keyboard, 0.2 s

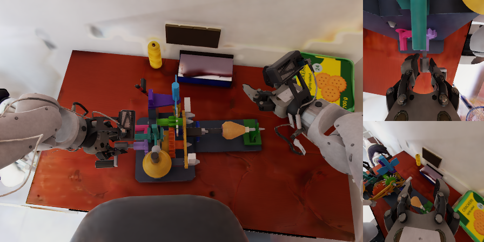R 173 561 324, -58 36 73, 78 0 62, 58. L -160 710 209, 52 85 6, 4 5 -100, 23. Camera 852, 0 93 37, 100 0 0

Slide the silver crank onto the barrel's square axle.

L> d6 x23
